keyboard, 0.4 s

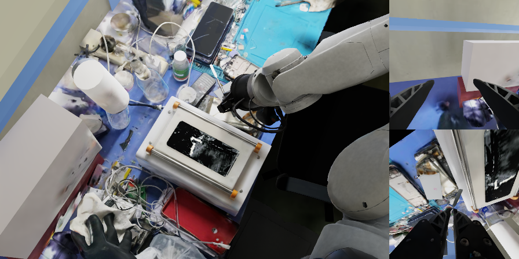R 77 844 409, -38 88 29, -79 -14 -60, 6. L -334 790 -45, -78 26 57, 59 -2 81, 82. Camera 1012, 0 93 35, 100 0 0

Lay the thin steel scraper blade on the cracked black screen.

R> a25 f8 s86 q21 x6
